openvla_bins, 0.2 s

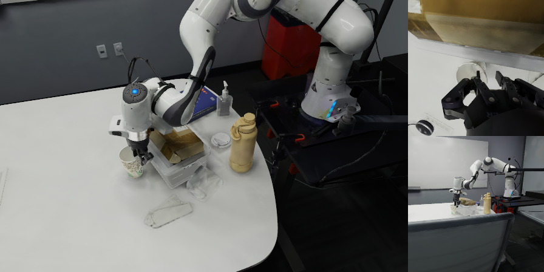R -236 82 1086, -13 58 80, 67 65 -37, 44. Camera 935, 0 -71 -70

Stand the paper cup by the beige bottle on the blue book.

128 128 128 128 128 128 116
